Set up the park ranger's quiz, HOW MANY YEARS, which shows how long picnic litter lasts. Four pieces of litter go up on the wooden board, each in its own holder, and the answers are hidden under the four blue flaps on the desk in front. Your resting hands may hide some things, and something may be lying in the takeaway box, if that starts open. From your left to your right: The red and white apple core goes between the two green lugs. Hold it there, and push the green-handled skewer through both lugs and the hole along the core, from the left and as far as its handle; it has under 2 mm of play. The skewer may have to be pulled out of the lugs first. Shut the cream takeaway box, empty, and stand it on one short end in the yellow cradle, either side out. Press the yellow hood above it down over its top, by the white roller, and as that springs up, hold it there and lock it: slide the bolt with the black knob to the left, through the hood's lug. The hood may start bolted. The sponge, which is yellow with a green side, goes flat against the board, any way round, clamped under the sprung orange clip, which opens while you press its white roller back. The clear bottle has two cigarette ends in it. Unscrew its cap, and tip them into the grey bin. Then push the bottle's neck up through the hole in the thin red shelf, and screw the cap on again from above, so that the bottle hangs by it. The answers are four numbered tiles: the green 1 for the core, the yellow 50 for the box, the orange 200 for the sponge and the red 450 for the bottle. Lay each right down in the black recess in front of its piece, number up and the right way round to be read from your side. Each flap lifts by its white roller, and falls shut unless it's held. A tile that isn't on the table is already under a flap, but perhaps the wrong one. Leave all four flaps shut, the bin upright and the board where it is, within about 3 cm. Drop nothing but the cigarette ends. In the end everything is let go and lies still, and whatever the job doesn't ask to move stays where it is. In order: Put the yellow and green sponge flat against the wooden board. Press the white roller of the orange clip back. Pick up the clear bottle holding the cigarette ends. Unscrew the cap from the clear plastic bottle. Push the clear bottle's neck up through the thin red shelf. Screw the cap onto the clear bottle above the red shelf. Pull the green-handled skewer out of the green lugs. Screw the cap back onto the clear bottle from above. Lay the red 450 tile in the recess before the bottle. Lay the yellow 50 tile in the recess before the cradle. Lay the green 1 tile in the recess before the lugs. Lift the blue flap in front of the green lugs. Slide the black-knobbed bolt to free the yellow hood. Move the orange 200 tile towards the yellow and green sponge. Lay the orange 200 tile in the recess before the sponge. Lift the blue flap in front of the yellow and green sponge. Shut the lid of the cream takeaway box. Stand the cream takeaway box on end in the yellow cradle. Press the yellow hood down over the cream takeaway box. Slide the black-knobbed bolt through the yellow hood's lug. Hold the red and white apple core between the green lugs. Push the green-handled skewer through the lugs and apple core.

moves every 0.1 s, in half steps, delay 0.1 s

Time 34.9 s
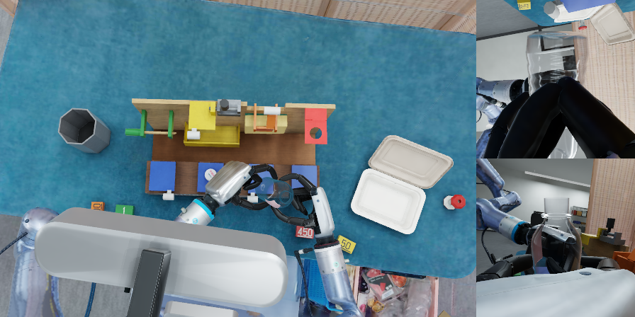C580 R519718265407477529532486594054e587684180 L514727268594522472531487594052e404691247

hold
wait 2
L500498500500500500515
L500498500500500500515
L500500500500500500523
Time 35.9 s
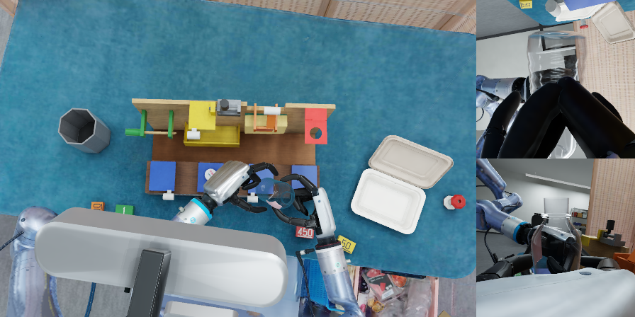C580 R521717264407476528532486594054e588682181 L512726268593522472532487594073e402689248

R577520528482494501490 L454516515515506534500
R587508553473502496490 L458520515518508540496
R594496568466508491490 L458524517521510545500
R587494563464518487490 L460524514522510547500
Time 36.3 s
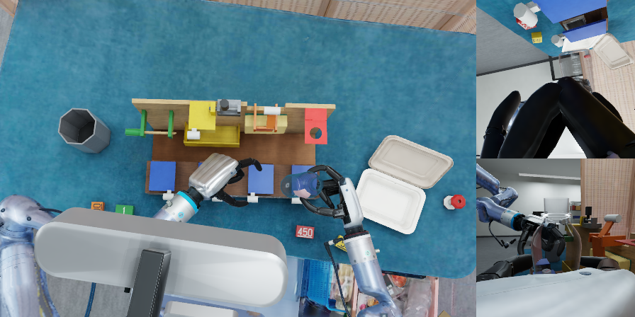C580 R537720272408480533533502594054e593670185 L503729272583548471540485590074e399679253

R582502556465528481490 L458524517524510547500
R555504540479534481490 L458524515524510547494
R538500533496538474490 L458524517524510547494
R522514527504538471490 L460524514522510547494
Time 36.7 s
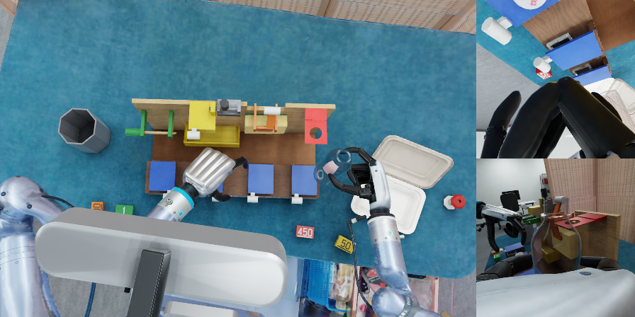C580 R553721282416503554554512583054e595658191 L494734275559577477552485584070e405668260

R512524524507536467490 L460526514522510549500
R510536535511534468490 L462524514522510547500
R512542549517534467490 L462524514522510547500
R511542545517528467490 L465522512521510541495
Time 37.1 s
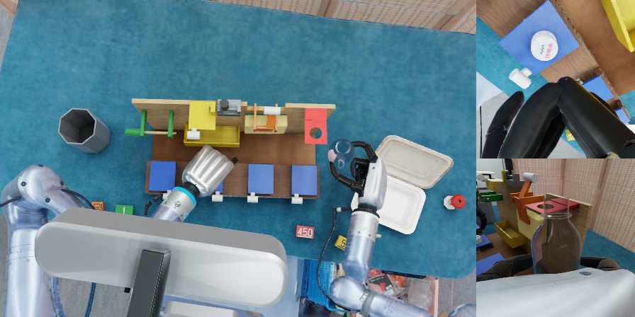C580 R557727289435518574574491567054e588675200 L486740278526596488563492578065e416662264

R506534538515520469490 L469520511518508536495
R504526524510512474490 L477516508513506528500
R498518514505508479490 L483512507509504521500
R499508506502504490490 L490506504506502509500
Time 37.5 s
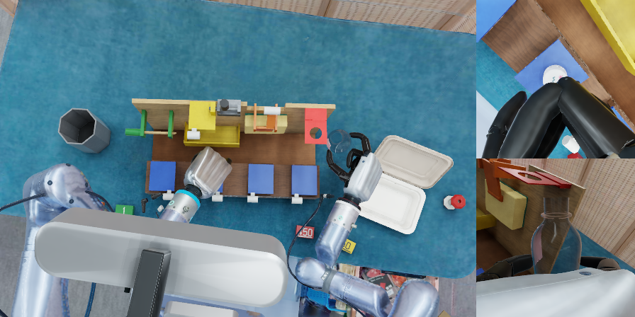C580 R558734296449522583577470556054e576691207 L480743280503600498568499573059e425661264

L496502501
hold
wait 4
L500512500500496500495
L500522500500492500495
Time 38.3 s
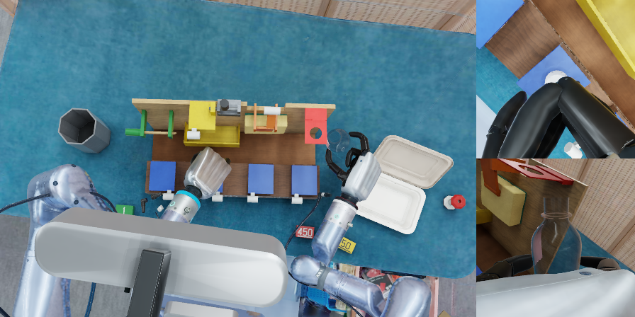C580 R558734296451523584577467554054e574693208 L480744280500600500568500573058e427662264

L500526500500490500500
L500522500500492500500
L500516500500494500500
L498514500
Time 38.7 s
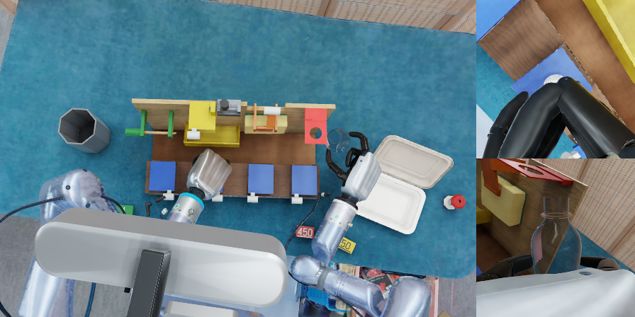C580 R558734296451523584577467554054e574693208 L480749280500600500564500577054e429667263

L498514500
L498516500
L500514500
L500508500498500500470
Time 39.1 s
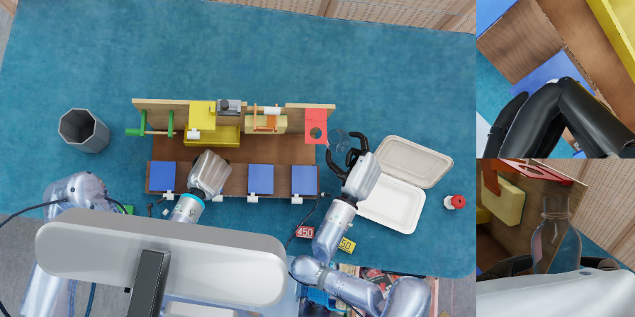C580 R558734296451523584577467554054e574693208 L480751280500600501563499577054e430669262

L500502500498500500470
L500500502500498500493
hold
hold
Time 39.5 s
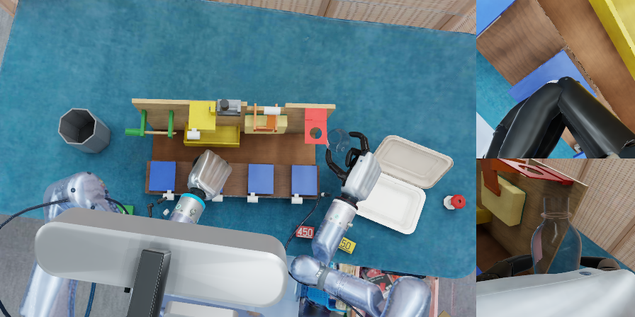C580 R558734296450523584577467554054e574693208 L480752280500600500563500578028e430669262

hold
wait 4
R480500501 L500470500
R458498505 L502440498
R466498503 L502452502
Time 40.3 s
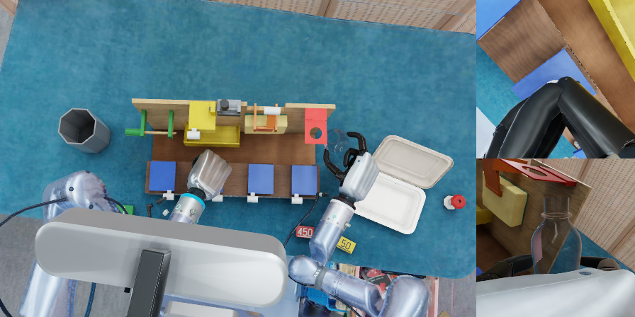C580 R555734296451523584577467555054e572694209 L480748280500600500563500578028e430667263

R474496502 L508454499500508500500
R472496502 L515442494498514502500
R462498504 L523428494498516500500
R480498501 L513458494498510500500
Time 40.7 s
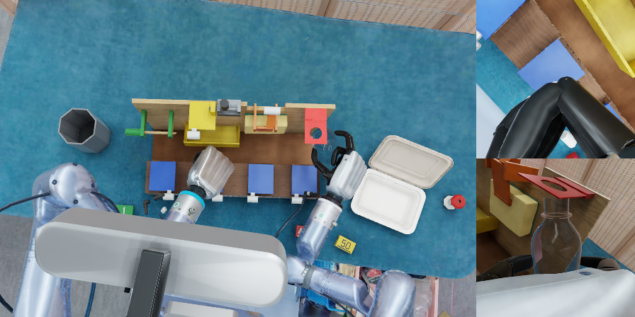C580 R548734297450523584577467555054e568696211 L482737280499600500568501574024e428657265

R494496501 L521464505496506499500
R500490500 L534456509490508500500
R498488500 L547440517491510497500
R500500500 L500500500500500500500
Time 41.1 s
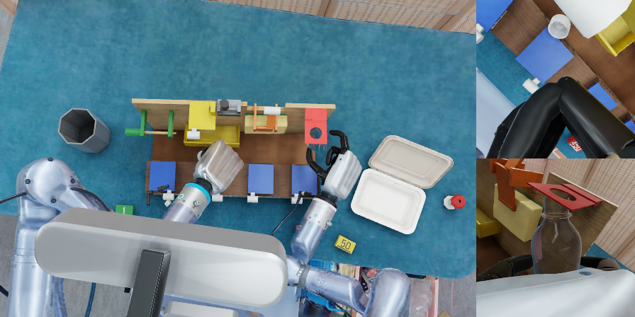C580 R546733297450523584577467555054e567697212 L487727281499600496572504569021e426647265

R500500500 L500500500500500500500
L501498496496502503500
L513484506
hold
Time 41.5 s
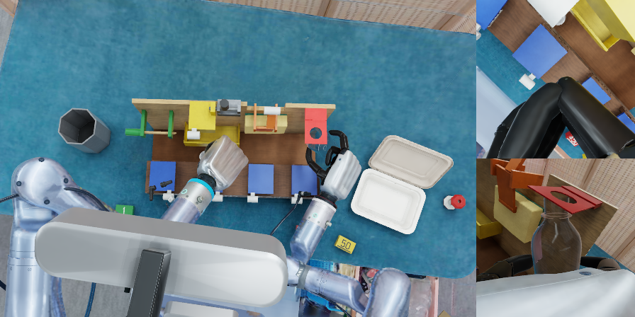C580 R546733297450523584577467555054e567697212 L488726282499600496572504569021e426643265

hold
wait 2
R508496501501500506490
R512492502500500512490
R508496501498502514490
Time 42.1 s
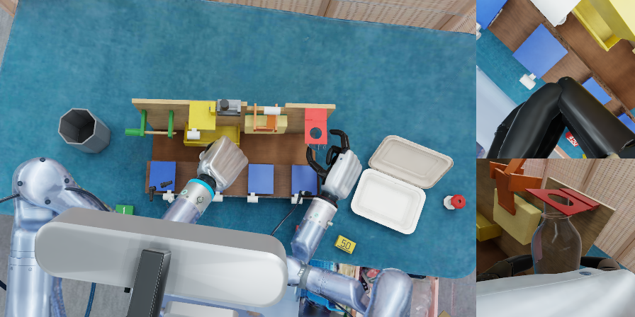C580 R546732297449521584578469555054e568696211 L488726281499600495572504569021e426643265

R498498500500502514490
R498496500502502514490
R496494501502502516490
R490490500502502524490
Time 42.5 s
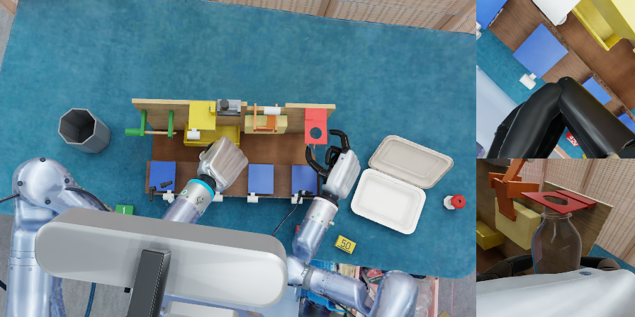C580 R545732297447517583580477555054e569696210 L488726281499600495572504569021e426644265

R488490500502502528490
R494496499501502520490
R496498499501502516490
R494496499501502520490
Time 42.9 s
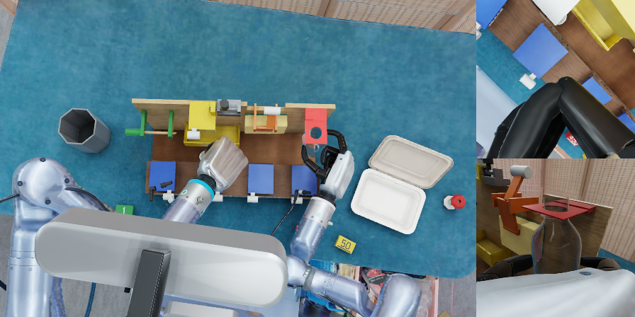C580 R542730297446507584583490555054e570696209 L488726281499600495572504569021e426644265

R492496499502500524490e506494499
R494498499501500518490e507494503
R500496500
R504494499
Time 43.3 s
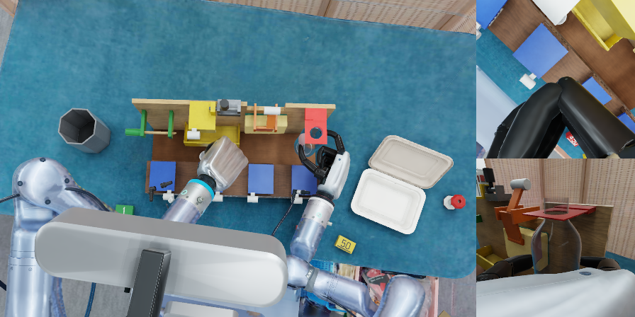C580 R540730297445499584584501555054e571695209 L488726281499600495572504569021e426644265

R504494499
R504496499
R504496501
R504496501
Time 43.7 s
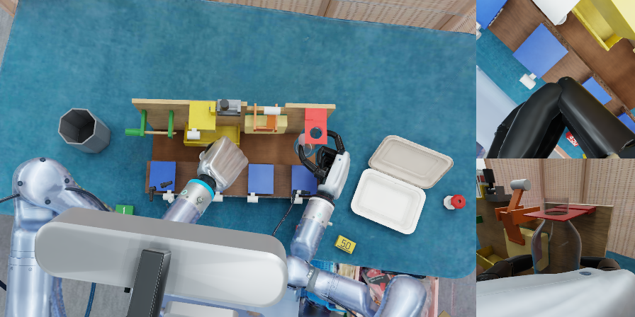C580 R540730297445500584584501555054e571695209 L488726281499600495572504569021e426644265

R504496501
R504496501
R504496501
R504496501
R502496500 L488510490498514498505
R502496500 L476522477495526495505
R502496502 L448534476495536495512
R502496502 L432536476497544492512
R502496500 L410518492499534496513
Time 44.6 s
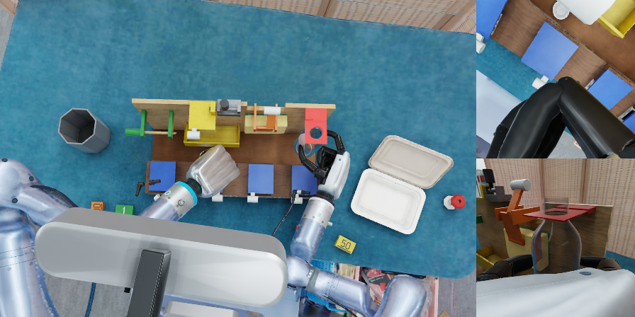C580 R540730297445500584584501555054e571695209 L483730277502600493586502551027e409644262

L400498508504520501510
L416492529511506504510
L435496539511496504507
L457498535509494503507
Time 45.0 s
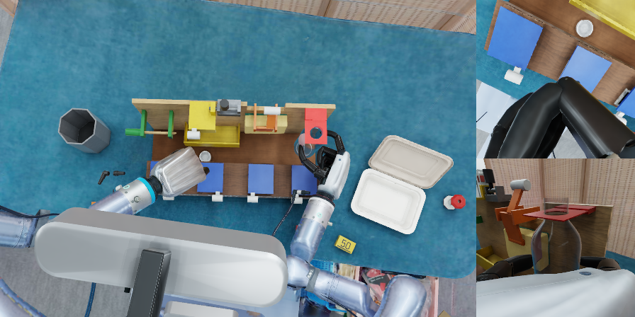C580 R540730297445500584584501555054e571695209 L466731279502600496591500541039e386640252

L468502529507496503505
L484502515
L493502507
hold
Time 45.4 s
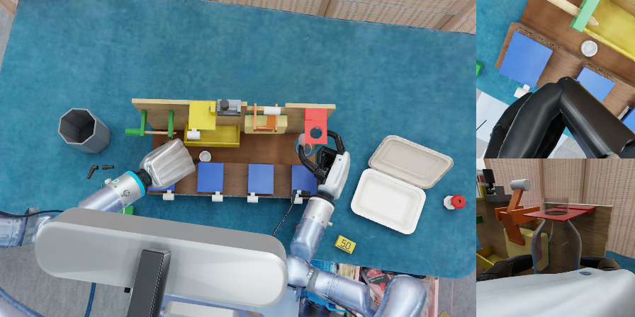C580 R540730297445500584584501555054e571695209 L461731283501600500590500543042e382640249

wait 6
R500500502 L488492504499488494500
L479486505498478486500
R498502500 L470482513496468476500
R498504500 L464478518497462470500
